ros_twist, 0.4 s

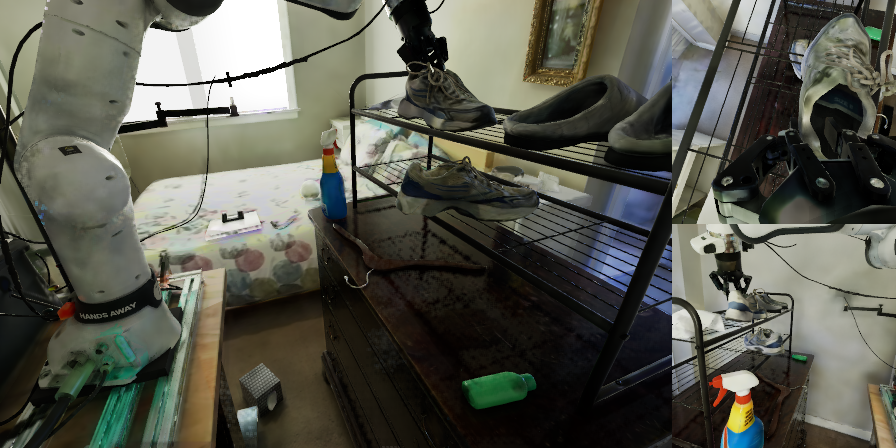R 688 176 401, 23 -44 -87, -94 -34 -8, 35. Camera 266 -548 440, 20 88 -43, 97 -25 -6

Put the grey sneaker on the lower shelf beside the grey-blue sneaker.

twist: {linear: {x: 0.000, y: -0.002, z: -0.001}, angular: {x: -0.19, y: -0.06, z: -0.03}}
gripper: {position: 0.035}
